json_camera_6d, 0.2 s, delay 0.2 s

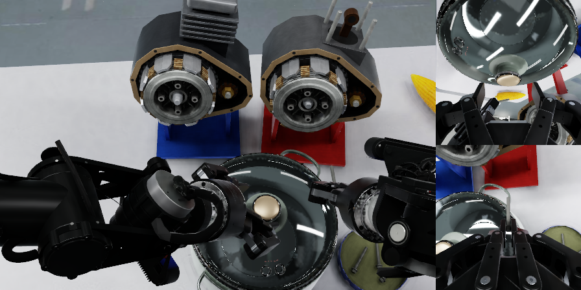R 180 68 766, -10 -8 99, 97 19 12, 10. L 57 92 734, 47 10 88, -56 -74 38, 69. Camera 902, 0 -46 -89
{"right": {"position": [0.180, 0.068, 0.766], "rotation": [0.200, -0.978, -0.061, 0.975, 0.192, 0.115], "gripper": 0.010}, "left": {"position": [0.057, 0.092, 0.734], "rotation": [-0.685, 0.667, 0.294, -0.556, -0.739, 0.380], "gripper": 0.069}}

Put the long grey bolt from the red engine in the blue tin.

{"right": {"position": [0.214, 0.115, 0.786], "rotation": [0.147, -0.989, -0.015, 0.986, 0.145, 0.077], "gripper": 0.000}, "left": {"position": [0.039, 0.090, 0.716], "rotation": [-0.682, 0.668, 0.297, -0.558, -0.738, 0.380], "gripper": 0.070}}
